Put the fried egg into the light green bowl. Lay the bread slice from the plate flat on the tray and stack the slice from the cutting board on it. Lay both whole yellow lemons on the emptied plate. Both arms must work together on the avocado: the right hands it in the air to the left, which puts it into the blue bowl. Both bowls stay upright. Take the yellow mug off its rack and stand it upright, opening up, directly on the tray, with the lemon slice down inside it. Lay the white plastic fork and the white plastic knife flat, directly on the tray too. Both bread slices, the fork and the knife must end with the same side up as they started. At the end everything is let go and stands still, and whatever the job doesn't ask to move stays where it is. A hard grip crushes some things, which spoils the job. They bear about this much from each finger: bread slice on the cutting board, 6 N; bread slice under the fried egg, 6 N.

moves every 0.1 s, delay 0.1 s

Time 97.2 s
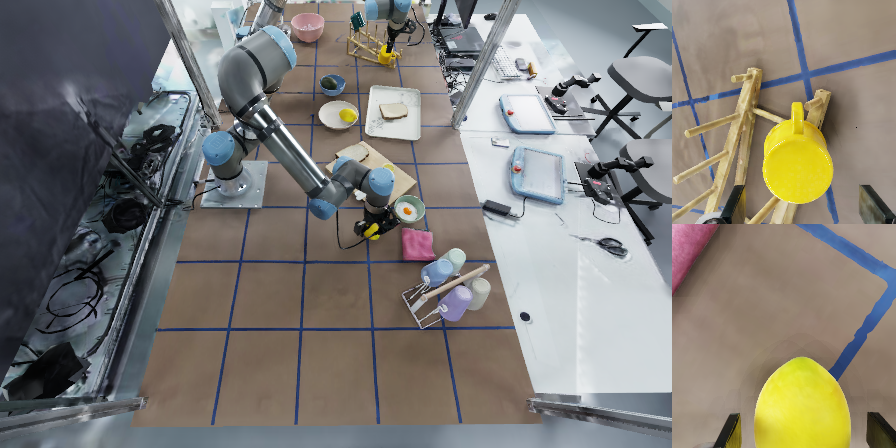C561 R529747382501600500417500444085 L561719644499586551481550415078

R500506501
R500505501
R500503501
R500503501
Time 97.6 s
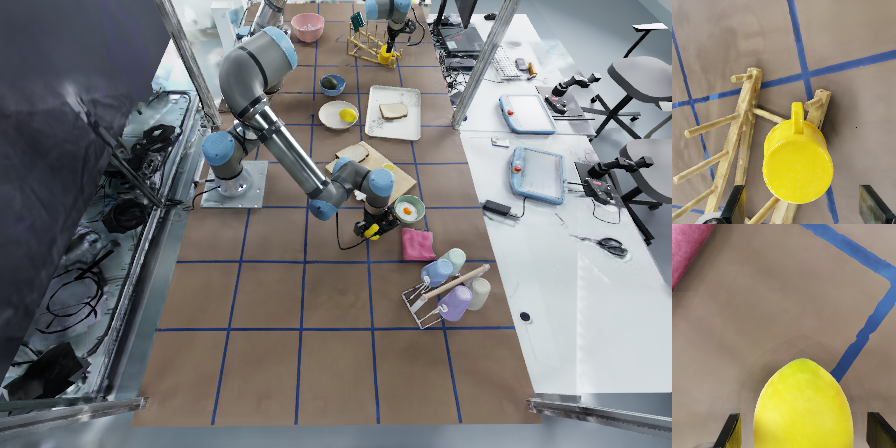C561 R529748382501600500417500444085 L561719644499586551481550415078

R500502501
hold
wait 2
R500501501500500501460
R500501500500500501460
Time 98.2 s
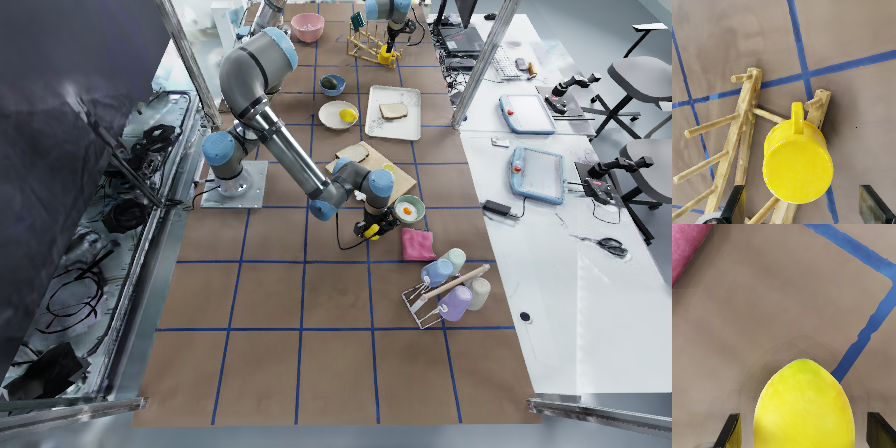C561 R529748382500600500417500444085 L561719644499586551481550415078

R500500500500500500460
hold
R501499500500500500460
R501499499500500500460
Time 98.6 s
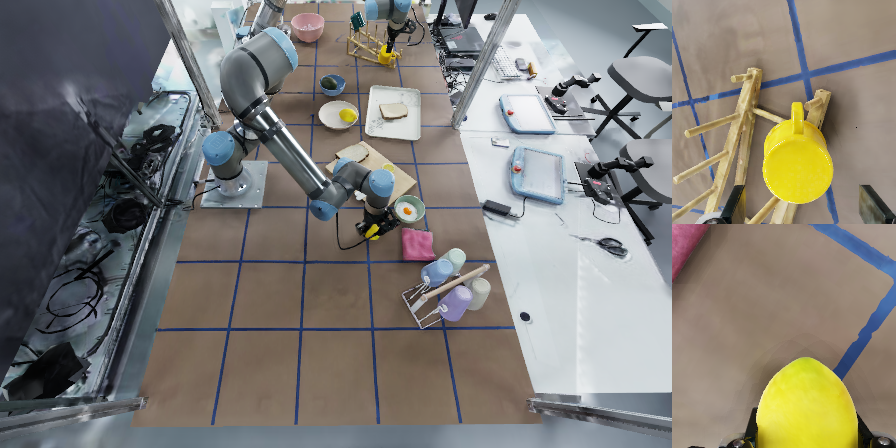C561 R529749382500600500417500444058 L561719644499586551481550415078

R500499500500500500460
R500499500500500500460
R500493500
R500487500
R501481500
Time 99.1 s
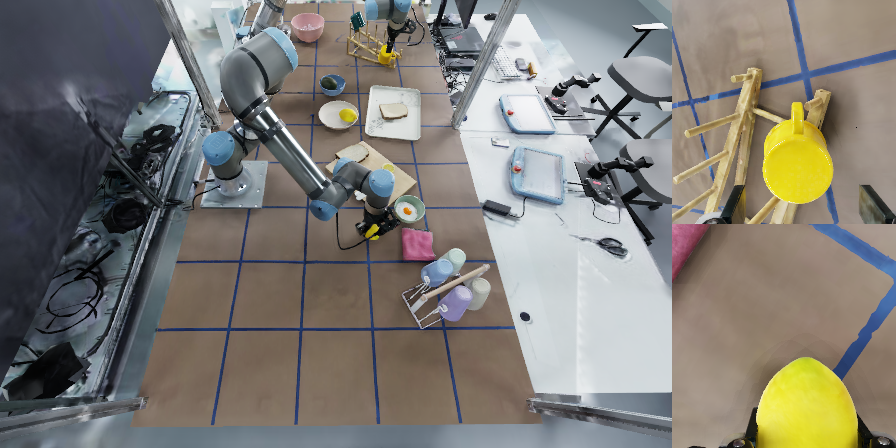C561 R529749382500600500417500444057 L561719644499586551481550415078

R501476499
R502478499
R501484499
R501489499
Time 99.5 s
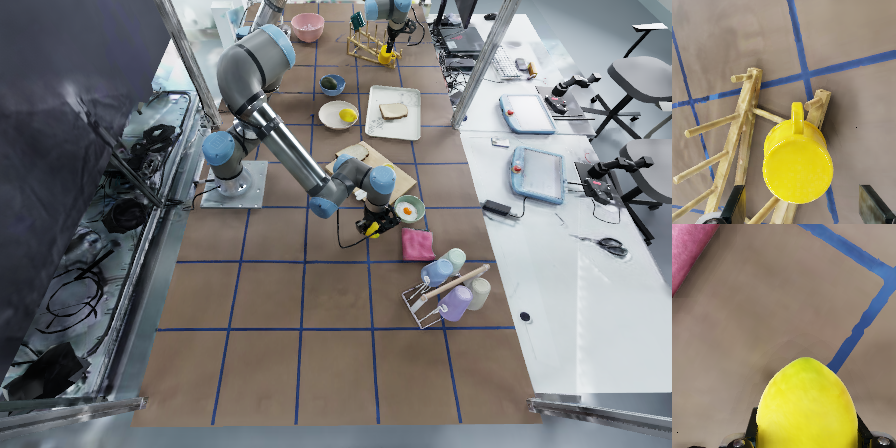C561 R529745382499600500417500444057 L561719644499586551481550415078

R501493499
R501495499
R501496499
R501496499
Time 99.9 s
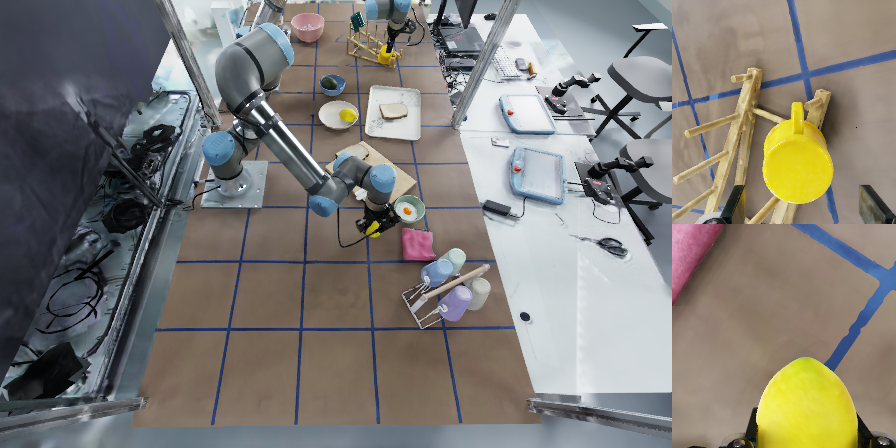C561 R529743382499600500417500444057 L561719644499586551481550415078

R501497499
hold
hold
hold
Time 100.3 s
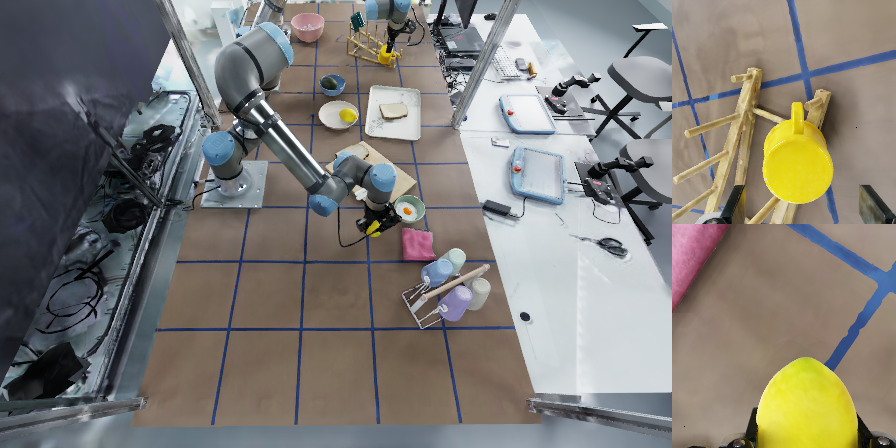C561 R529742382500600500417500444057 L561719644499586551481550415078

hold
R502500506
R507499522500498500490
R515497547500495500490
R523494579500492500490
R528491612500488500490
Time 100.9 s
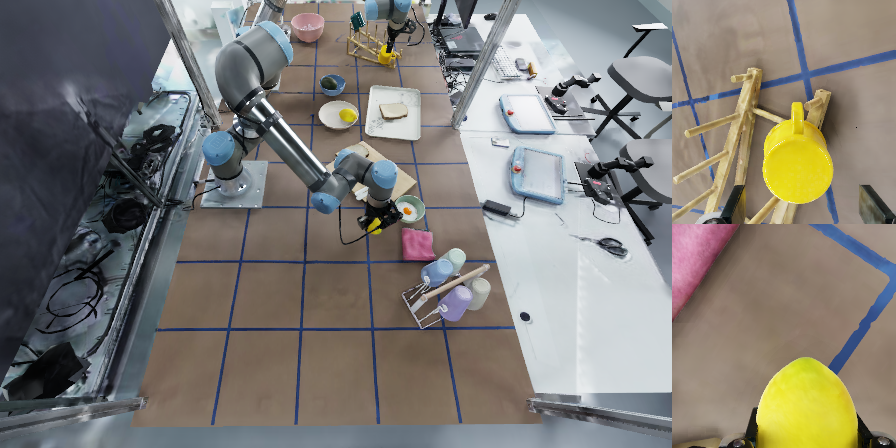C561 R531742386500600500418500443057 L561719644499586551481549415078

R527488644500485500490
R520490620500488501490
R513488640500486501490
R506491604500490501490
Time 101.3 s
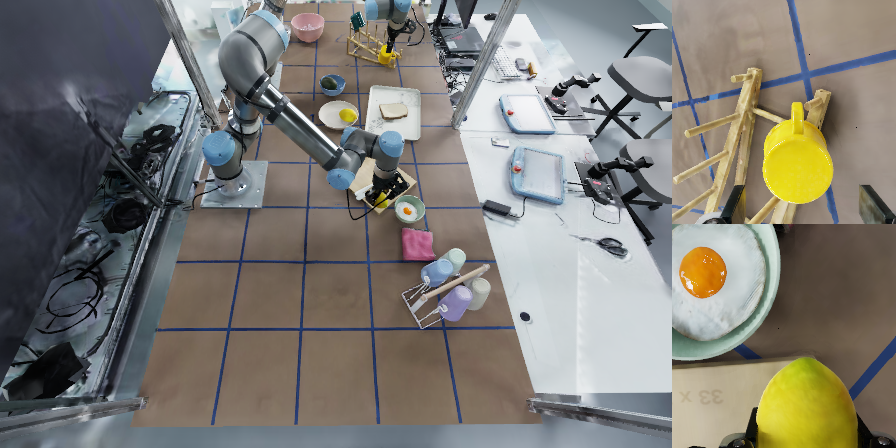C561 R537739412500600500424500436057 L561719644499586551481549415078

R500488630500487500490
R498491600500490500490
R488488631500486500490
R488491601500489500490
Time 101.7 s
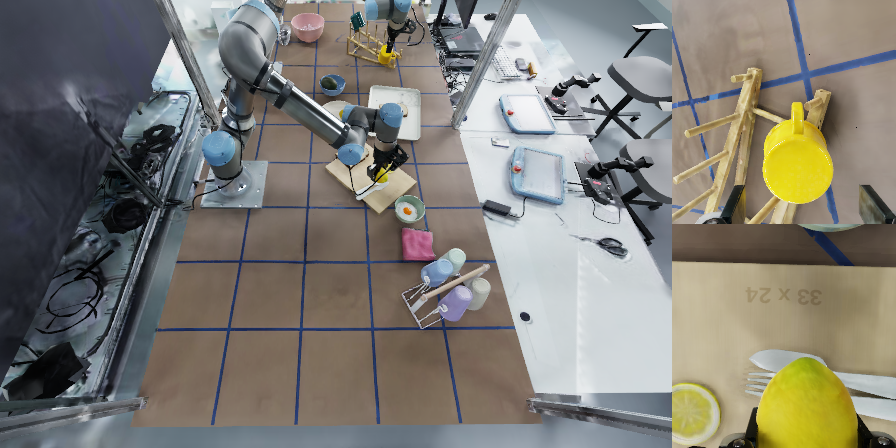C561 R538737440500600500430500428057 L561719644499586551481549415078

R475488631500486500490
R478490601500489500490
R462487628500486500490
R468490598500489500490
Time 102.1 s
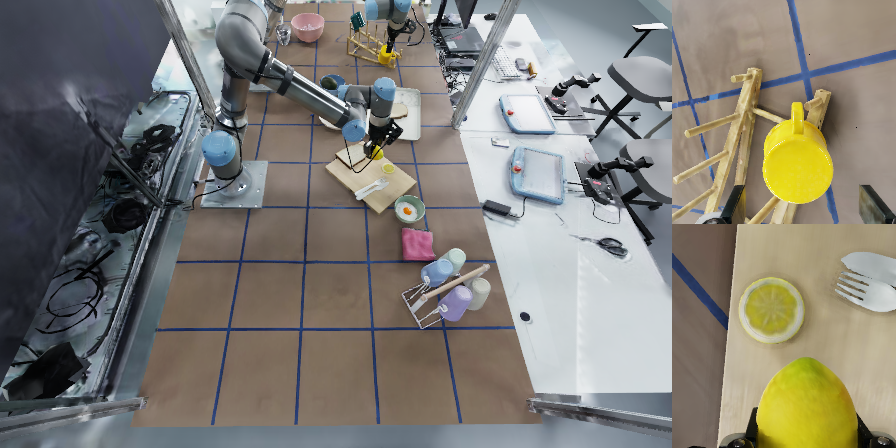C561 R533734471500600500439500421057 L561719644499586551481549415078

R451488622500487500490
R460491593500490500490
R442488612500487500490
R427487623500485500490
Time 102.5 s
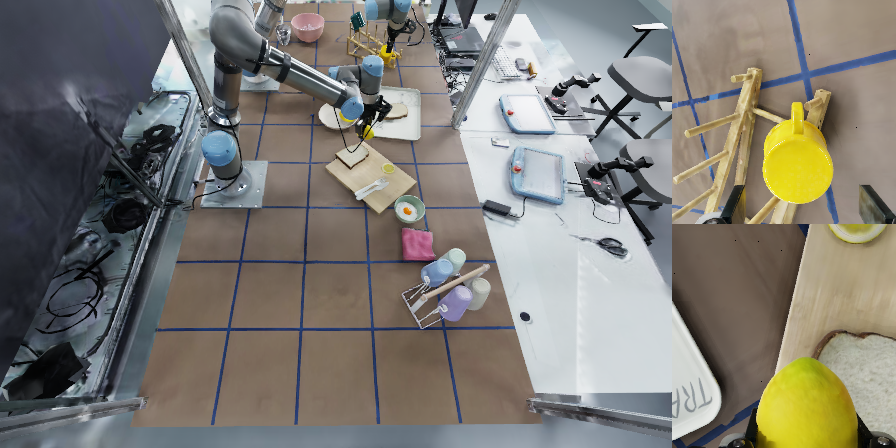C561 R524731497500600500447500415057 L561719644499586551481549415078

R437489600500488500490
R425488603500487500490
R421488597500487500490
R417489592499487500490
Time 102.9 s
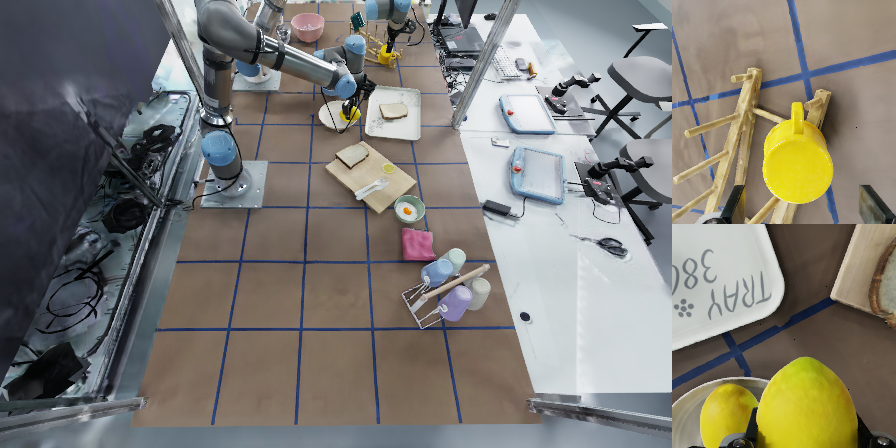C561 R508728523500600501457500410057 L561719644499586551481549415078

R422490580499488500490
R438493560499491500490
R458495538500494500490
R475497522500497500490
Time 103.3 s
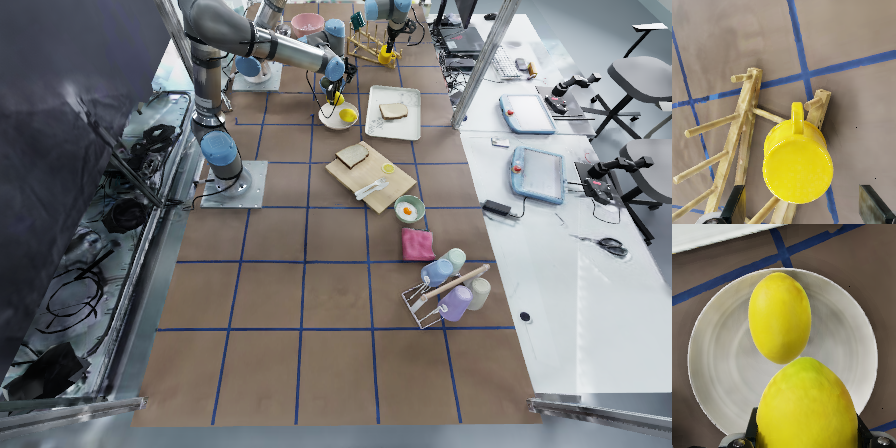C561 R490725543500600500466500406057 L561719644499586551481549415078

R487498511
R493500505
R496500502
R498501501
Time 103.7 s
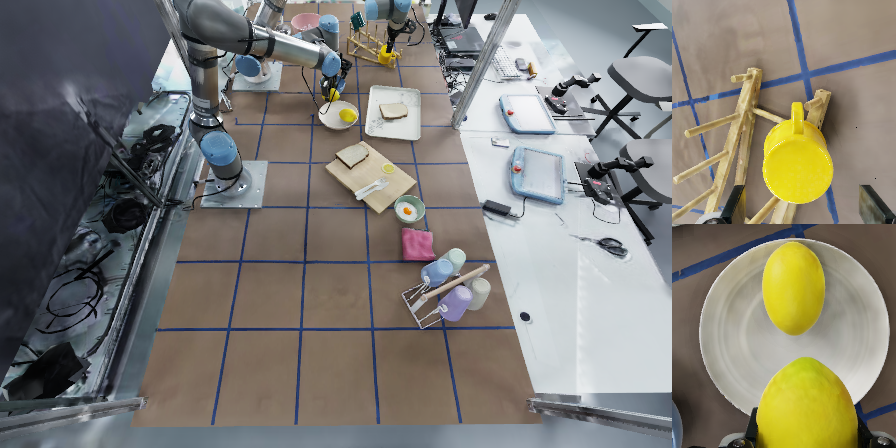C561 R486725546500600500468500405057 L561719644499586551481549415078

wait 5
R499507500
R499513500
R499518500
R499523500
R500524500
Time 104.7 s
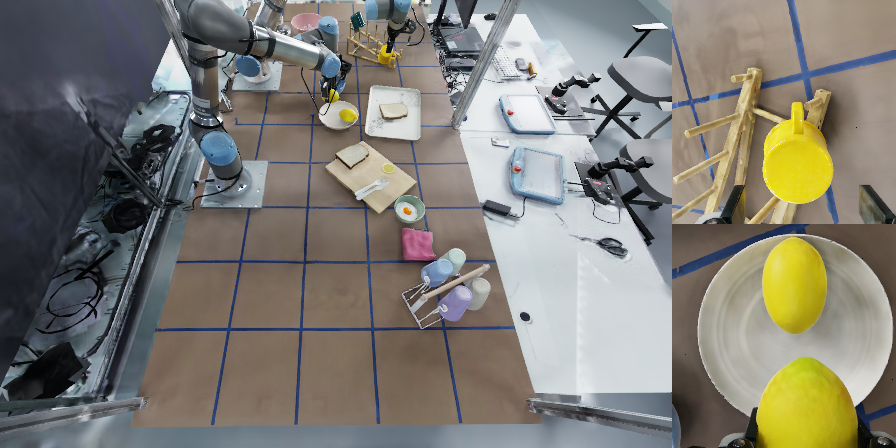C561 R485727547500600500468500405057 L561719644499586551481549415078

R500525500
R500525500
R500524500
R500519500
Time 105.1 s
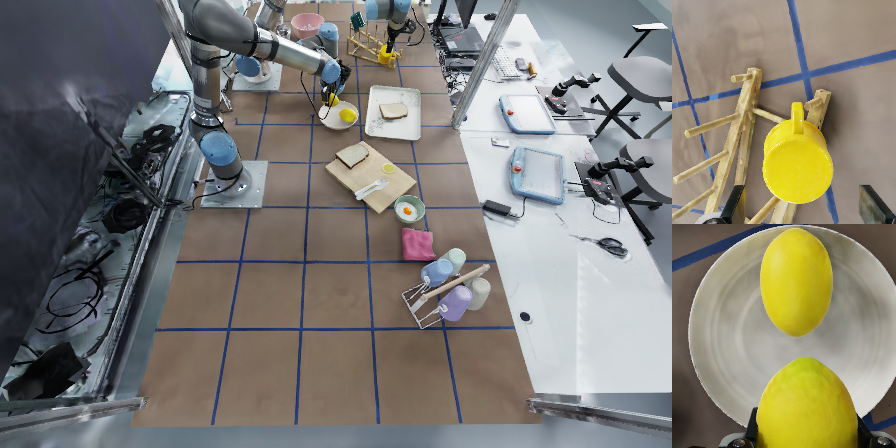C561 R485732547500600500468500405057 L561719644499586551481550415078

R500518500
R500517500
R500516499
R500516499
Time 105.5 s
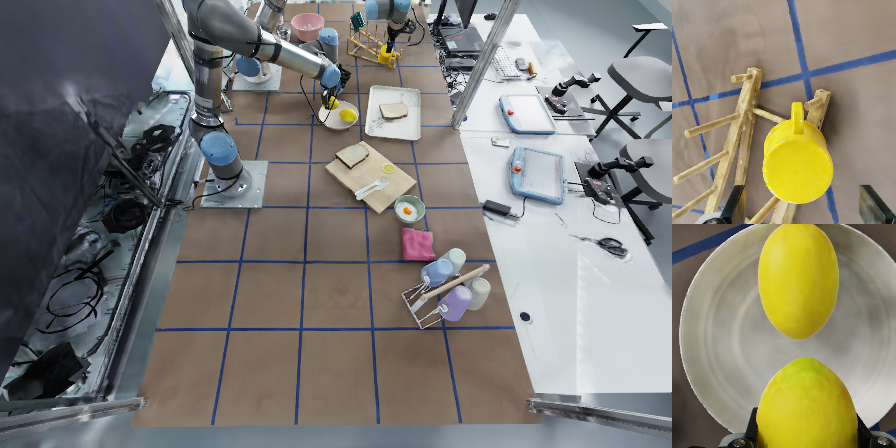C561 R485736547500600500468500405057 L561719644499586551481550415078

R500515499
R500514499
R500513499
R500512499
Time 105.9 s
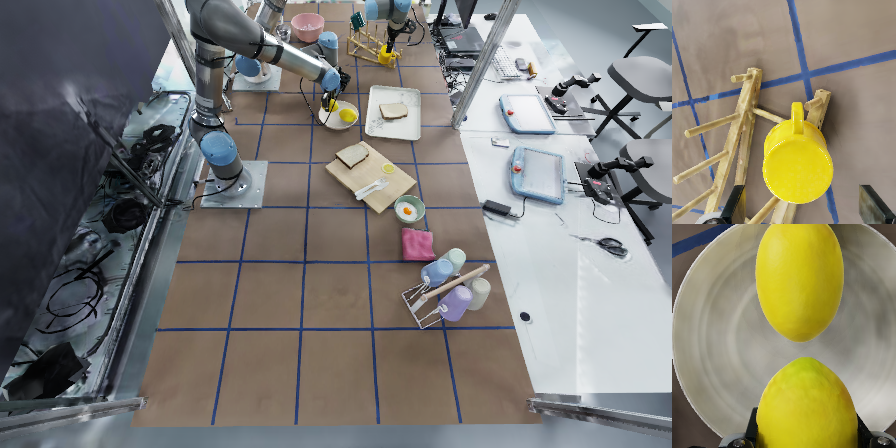C561 R485740547500600500468500405057 L561719644499586551481550415078

R500511500
R501510500
R501509500
R501508499
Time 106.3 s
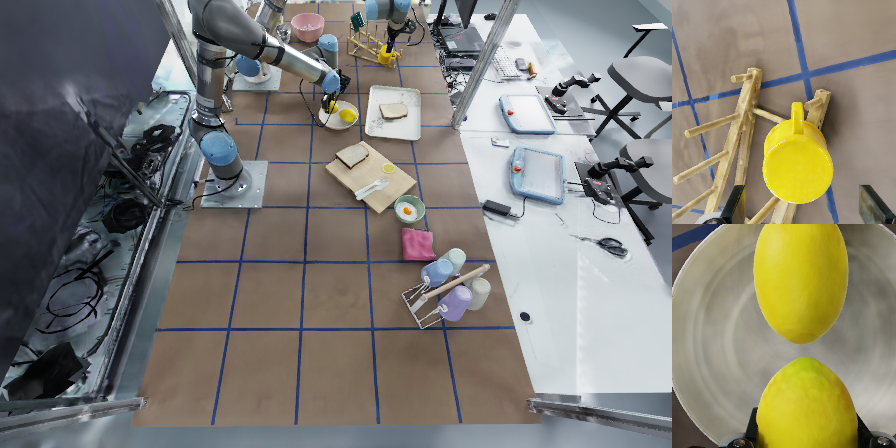C561 R485742547500600500468500405057 L561719644499586551481550415078

R500507499
R500507499
R500506499
R500506499
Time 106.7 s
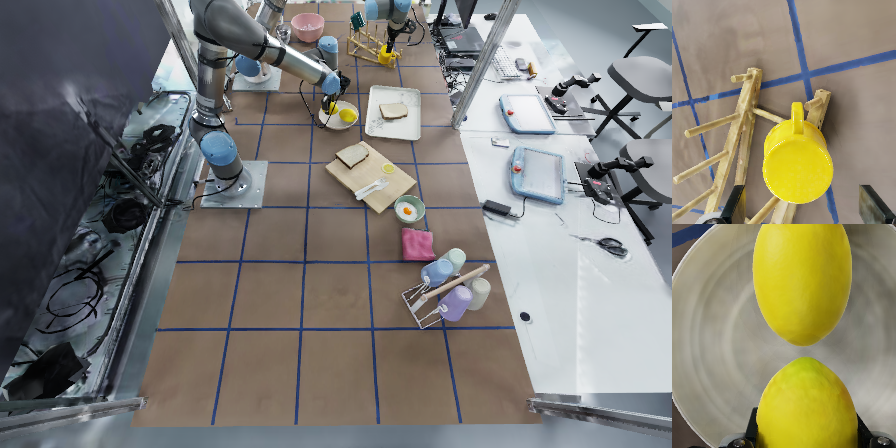C561 R485744547500600500468500405057 L561719644499586551481550415078

R500506499
R501506499
R501506499
R501505499
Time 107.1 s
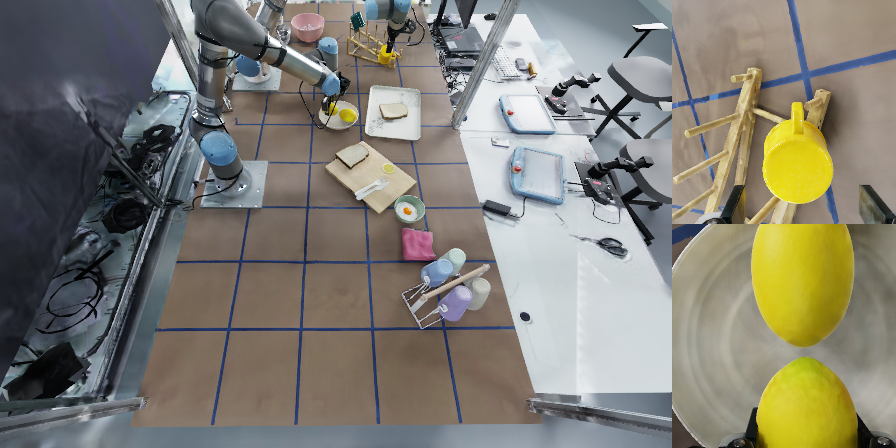C561 R485745547500600500468500405057 L561719644499586551481550415078

R500505499
R500505499
R500505499
R501506499
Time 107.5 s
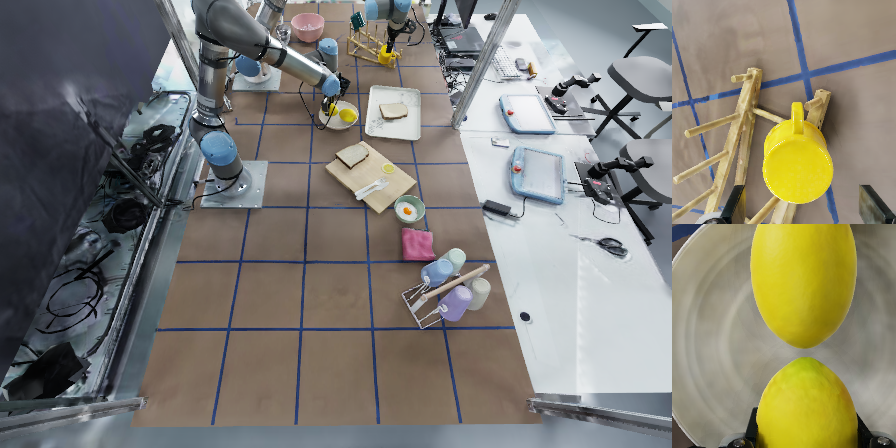C561 R485746547500600500468500405057 L561719644499586551481550415078

R501505499
R501504499
R501503499
R500502499
